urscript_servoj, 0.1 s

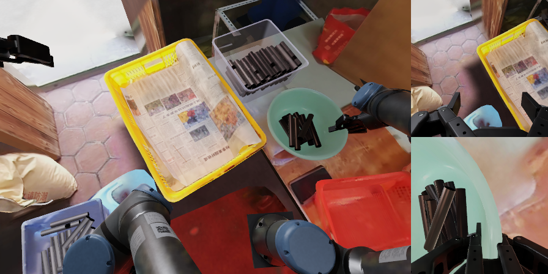R joints -126 -108 -116 -56 114 -24, 368 -547 58, 11 41 -91, -22 -88 -42, 16. L joints -44 -55 -110 -83 70 41, 381 320 441, 49 1 -87, -1 -100 -2, 87. Camera 79 0 752, 38 -5 -92, -6 -100 3
servoj([-2.1948, -1.8870, -2.0200, -0.9717, 1.9830, -0.4251]) # right
rq_move(210) # right
servoj([-0.7750, -0.9517, -1.9155, -1.4569, 1.2210, 0.7224]) # left
rq_move(1) # left

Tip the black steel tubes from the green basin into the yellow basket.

servoj([-2.1961, -1.8869, -2.0200, -0.9716, 1.9850, -0.4267]) # right
rq_move(255) # right
